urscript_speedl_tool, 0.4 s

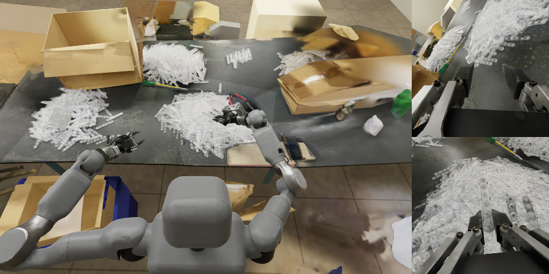R 83 1033 817, -69 57 44, 51 -5 86, 17. L -313 943 620, 47 45 76, 42 64 -65, 44. Camera 1140, 2 83 55, 100 -3 0

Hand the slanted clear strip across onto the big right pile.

speedl(in_tool([-0.061, 0.028, 0.010, -0.07, -0.04, 0.12]), a=5) # right
rq_move(248) # right
speedl(in_tool([0.000, 0.001, 0.000, 0.00, 0.00, 0.00]), a=5) # left
rq_move(124) # left
